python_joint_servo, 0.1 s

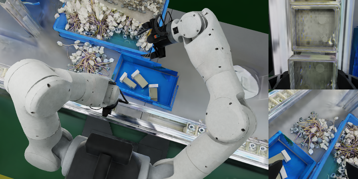R joints -139 69 135 -68 79 -21 68, 475 16 378, -11 66 -74, 78 52 35, 79. L joints 117 92 -113 -135 72 -15 15, 232 92 143, -1 0 -100, 100 0 -1, 51. Camera 100 -56 1114, 24 7 -97, 28 -96 1
right.servo_j([-2.427, 1.202, 2.352, -1.193, 1.378, -0.370, 1.192])
right.gripper.move(0.079)
left.servo_j([2.044, 1.607, -1.968, -2.353, 1.264, -0.263, 0.264])
left.gripper.move(0.051)

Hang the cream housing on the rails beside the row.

right.gripper.move(0.080)
left.servo_j([2.060, 1.610, -1.960, -2.352, 1.270, -0.257, 0.253])
left.gripper.move(0.038)
